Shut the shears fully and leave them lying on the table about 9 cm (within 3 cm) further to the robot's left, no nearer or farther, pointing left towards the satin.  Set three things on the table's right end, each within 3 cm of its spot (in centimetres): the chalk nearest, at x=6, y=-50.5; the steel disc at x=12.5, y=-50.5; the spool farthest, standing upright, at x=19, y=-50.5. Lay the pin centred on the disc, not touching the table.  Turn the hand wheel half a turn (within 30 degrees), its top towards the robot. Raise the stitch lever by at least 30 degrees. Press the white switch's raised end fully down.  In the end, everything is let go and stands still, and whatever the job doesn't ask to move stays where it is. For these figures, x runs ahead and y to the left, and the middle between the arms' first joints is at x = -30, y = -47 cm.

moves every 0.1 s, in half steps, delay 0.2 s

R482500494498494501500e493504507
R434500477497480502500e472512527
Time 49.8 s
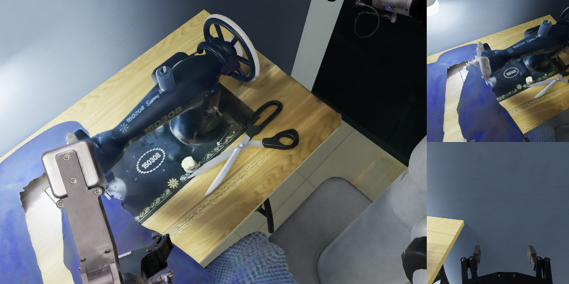C563 R553667429424527559561498579071e660659336 L473638276482584552593498536071e544600193

R376498451496464500500e445520555
R339488427496450500500e422520576
R327476413497442499500e409514589
R340470410500442496500e405502593
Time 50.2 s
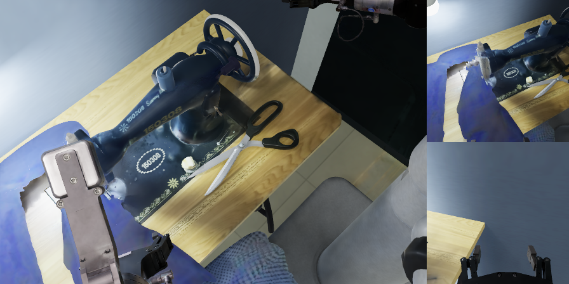C563 R536668421414529542545501589071e653661342 L473638276482584552593498536071e544600193

R365468416503448493500e410492587
R401470434505460492500e428486570
R443480460504474495500e454488544
R477490486502490499500e479494520
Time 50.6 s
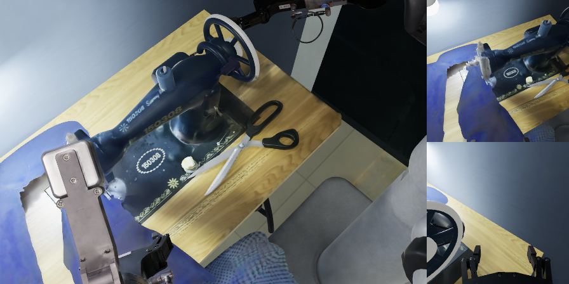C563 R505663401406534504504501600071e636662359 L473638276482584552593498536071e544600193

R495498499
hold
hold
hold
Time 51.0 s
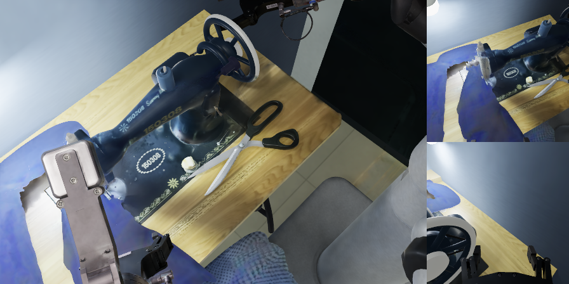C563 R502662399406534500500500600071e631661363 L473638276482584552593498536071e544600193

R489508490
R479516480
R476512477
R481504481
R493480488
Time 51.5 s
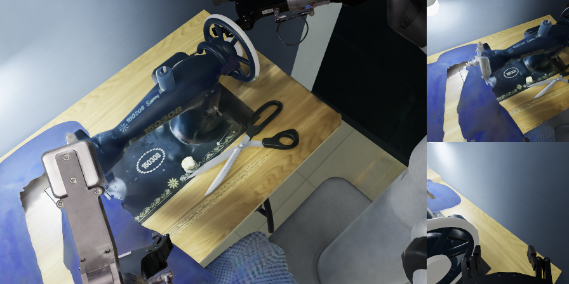C563 R499664396406534500500500600071e630661362 L473638276482584552593498536071e544600193

R498460485e500494519
R504444479e505494520
R509444476
R515452470
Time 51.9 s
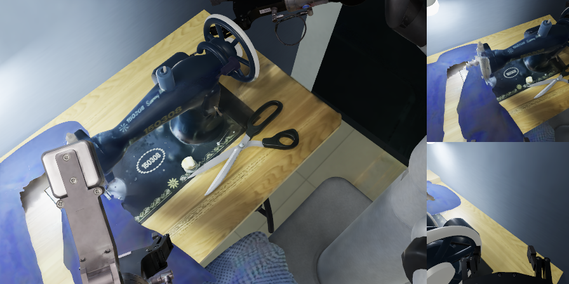C563 R499659396406535501502500600070e630660363 L473638276482584552593498536071e544600193

R519456465
R524464459
R527472456
R530482453
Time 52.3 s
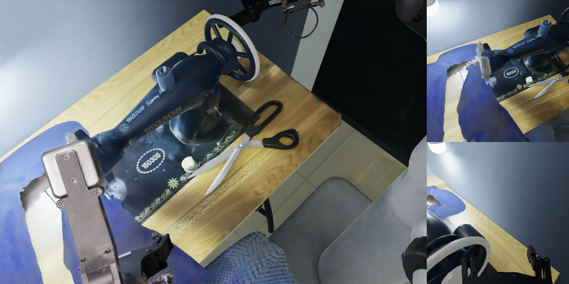C563 R503651392406535502502499600070e632661362 L473638276482584552593498536071e544600193

R531488451
R531498451
R531504451
R531514451e544502480
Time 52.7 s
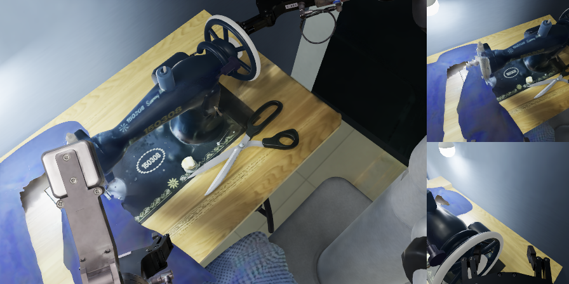C563 R510648385406534502502499600070e638662359 L473638276482584552593498536071e544600193

R532520452e548500478
R528528455
R524532459
R520538464
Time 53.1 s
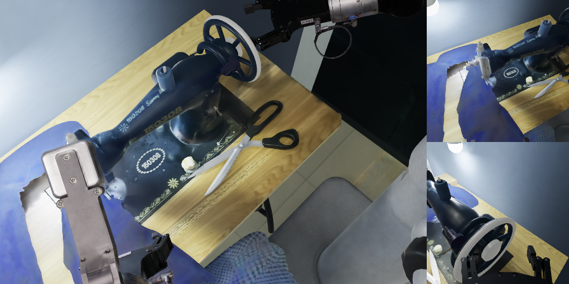C563 R516652379406534502502499600070e646662354 L473638276482584552593498536071e544600193

R517542466
R511548472
R507550477
R503534482
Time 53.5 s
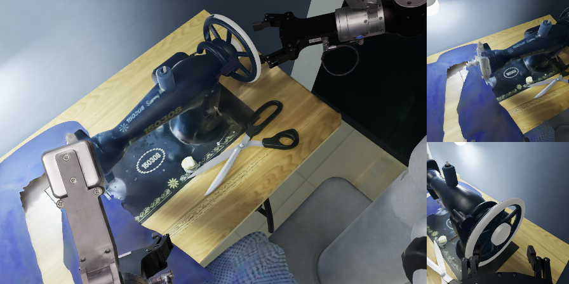C563 R519660375406533502502499600070e653661350 L473638276482584552593498536071e544600193

R508514490
R514502501
R527482509
R536466518
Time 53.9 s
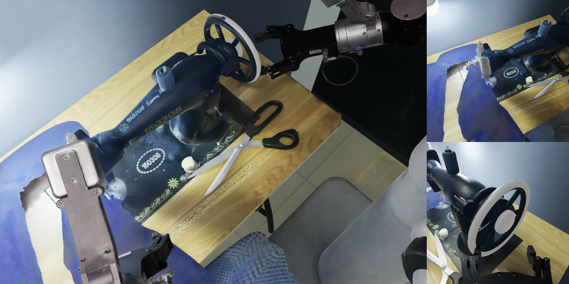C563 R521664374406534500500500600070e656660349 L473638276482584552593498536071e544600193

R523472511
R509492504
hold
hold
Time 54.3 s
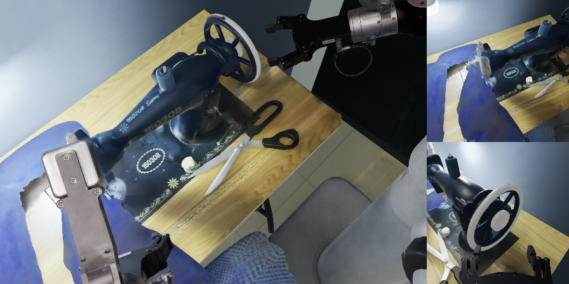C563 R525660376406534500500500600070e659659349 L473638276482584552593498536071e544600193

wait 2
R499504491502494496500e497500507
R497522469505484490500e491502515
R496544444508472479500e482502528
R502568426509464469500e475502539
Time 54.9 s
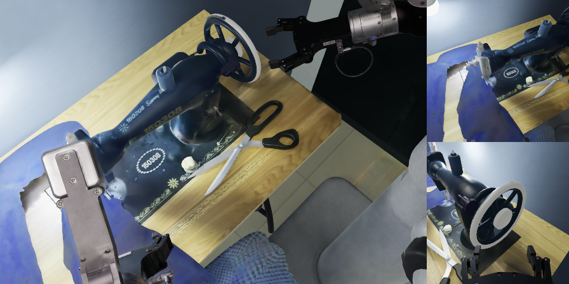C563 R525661373407537496495498600070e658659351 L473638276482584552593498536071e544600193

R512576424513460464500e472500545
R527582432513460459500e469498549
R536576448511466460500e469496549
R537566465510474463500e472494543
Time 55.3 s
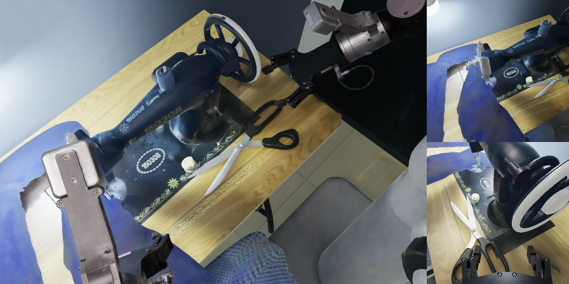C563 R529677358425561475466496594070e653659358 L473638276482584552593498536071e544600193

R532548480507482470500e477494535
R520528490504490484500e485496521
R506512499503496493500e494498509
R503506501
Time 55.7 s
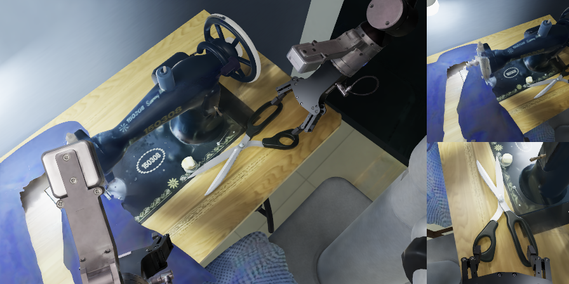C563 R535687352442576470453500588070e649659365 L473638276482584552593498536071e544600193

hold
hold
hold
R492508498500500500493
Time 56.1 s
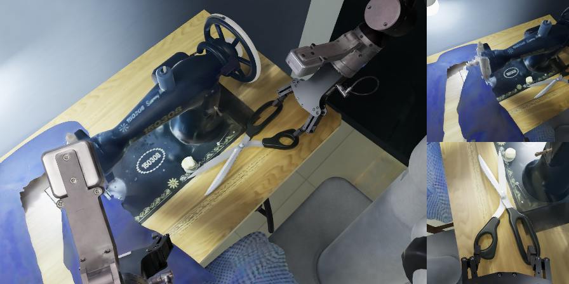C563 R536688352443577470452500588070e648659366 L473638276482584552593498536071e544600193

R484514496500500500493
R479516496500500500494
R480514498
R485510498
R491510496
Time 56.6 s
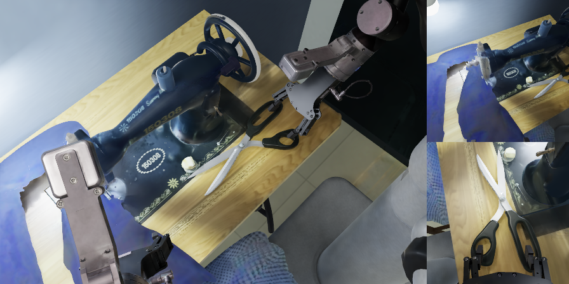C563 R533691352444577470452500588063e647659365 L473638276482584552593498536071e544600193

R495512499
R496516498
R496516498
R498512497
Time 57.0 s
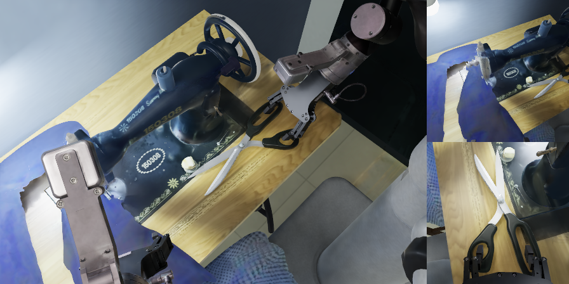C563 R531692352444577470452500588063e645660364 L473638276482584552593498536071e544600193

R499506498500502500460
R499502498500502500460
R500502500500500500460
R500502500500500500478
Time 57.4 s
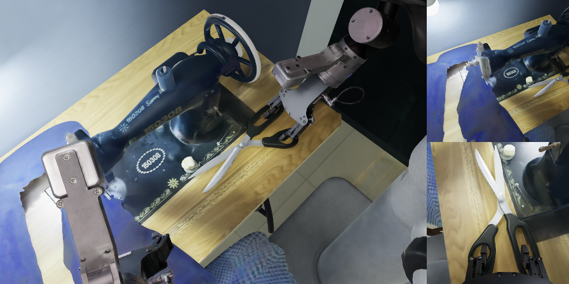C563 R531694351443577470453500588032e645660363 L473638276482584552593498536071e544600193

R500502500500500500489
R500502500500500500494
R500502500500500500494
R500502500500500500494
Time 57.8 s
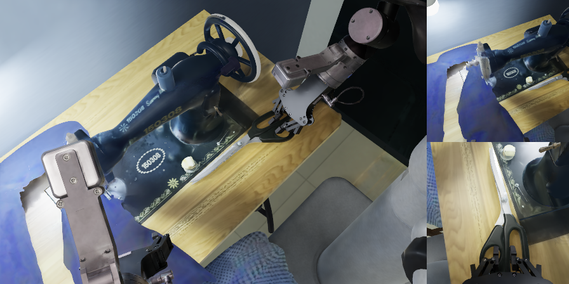C563 R531694351443577470453500588016e645660363 L473638276482584552593498536071e544600193

R500502500500500500504
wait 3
R494494487
R485488472
R476488456498500501500
R469488449498502501500
R465490446
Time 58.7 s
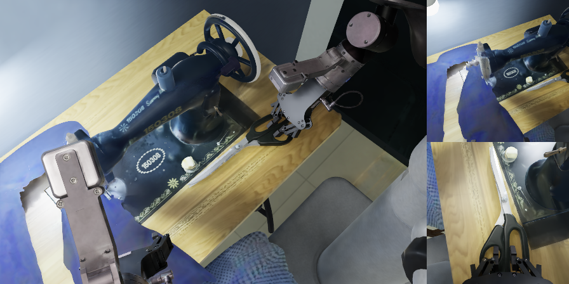C563 R529694347444577470454500589016e642661361 L473638276482584552593498536071e544600193

R466490444499502503500
R466492448e471510452
R469494449499502503500e474508453
R476500454
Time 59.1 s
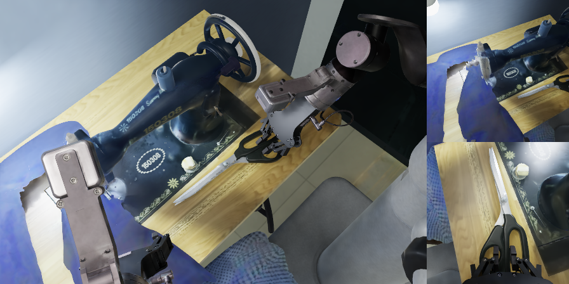C563 R523694339443577472456500590016e637662356 L473638276482584552593498536071e544600193

R481504465
R490504483498500501514
R498502492500500500511
R501498497500500500507
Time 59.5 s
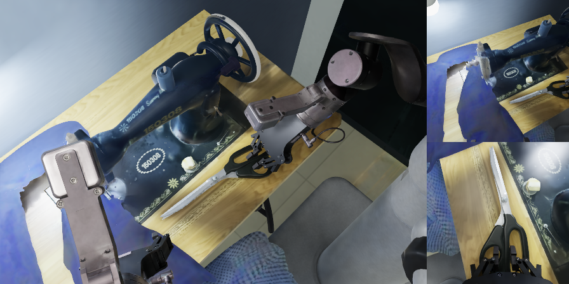C563 R518695331442577472457500590019e634663349 L473638276482584552593498536071e544600193

hold
hold
hold
R505476501
R513456506
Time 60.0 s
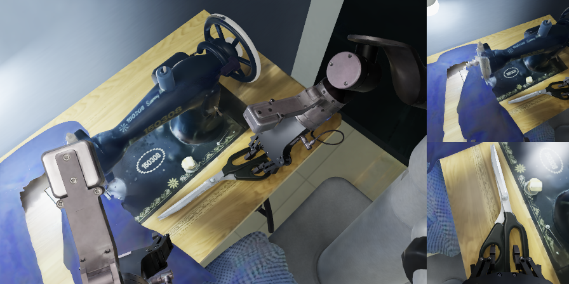C563 R518695331442577472457500590026e634663349 L473638276482584552593498536071e544600193

R505444509498504513524
R497444507495510522524
R501468502494508513516
R500488500498504504500
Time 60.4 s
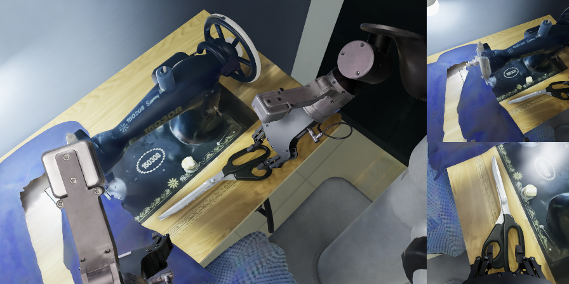C563 R520686331436572472459499591047e635663349 L473638276482584552593498536071e544600193

R498496501
R497496502
R497494502
R498494504
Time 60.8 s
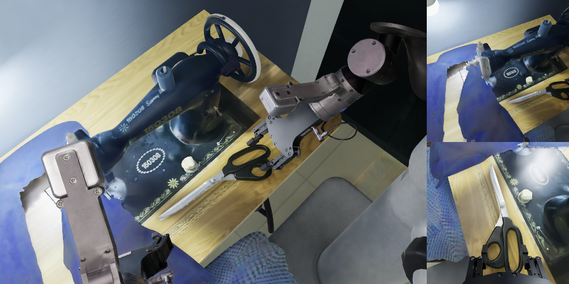C563 R520685331435571472461500592049e638663346 L473638276482584552593498536071e544600193

R499496503
hold
hold
hold
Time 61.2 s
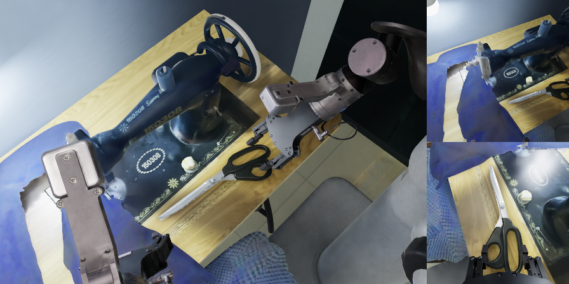C563 R520684331435571473461499592049e638663345 L473638276482584552593498536071e544600193

R495500503500500504500e505500497
R479500508498502515500e513500490
R464502515492508526500e524500481
R458502528487516532500e528498473
R461496540483522534500e532498471
R474496546485524530500e528496476
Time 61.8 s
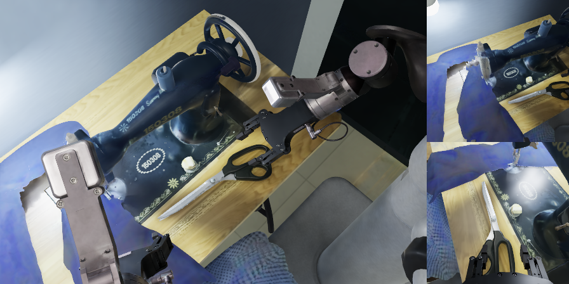C563 R512681334421555474466497594049e641663343 L473638276482584552593498536071e544600193

R489500535490518518500e520498483
R499508514494508506500e509498492
R501506502
R502506499
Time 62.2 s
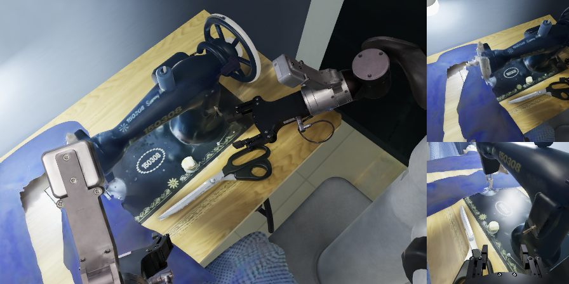C563 R508680341411541480478499598049e645663339 L473638276482584552593498536071e544600193

R502506499
R502506499
hold
hold
hold
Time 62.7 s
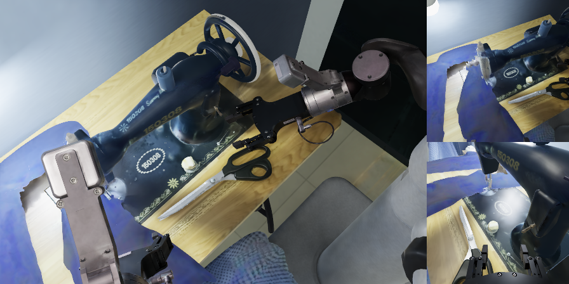C563 R508680341411540481479500598049e645663339 L473638276482584552593498536071e544600193

hold
R485498498
R469496495
R471482494
R481474495e480502529
R489464497e489502535
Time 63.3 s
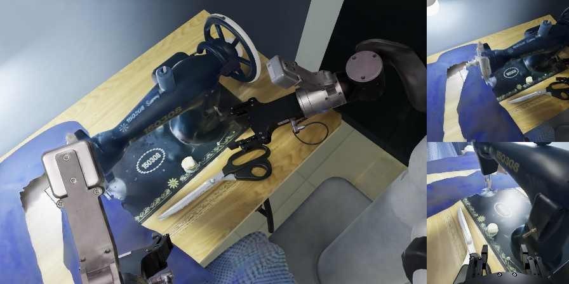C563 R505680341411541481479500598049e642663340 L473638276482584552593498536071e544600193

R496458500
R497454499
R497454499
R496458498
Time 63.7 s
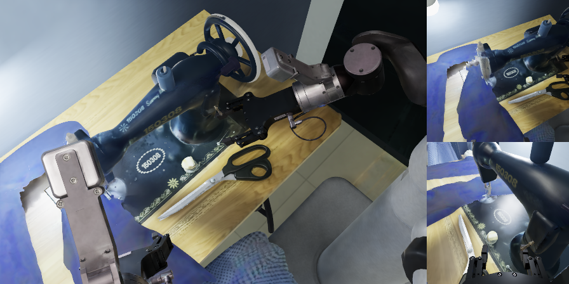C563 R504674341411542481479500598049e640663344 L473638276482584552593498536071e544600193

R496464498e492500526
R505478490e503498524
R512490488
R512496485
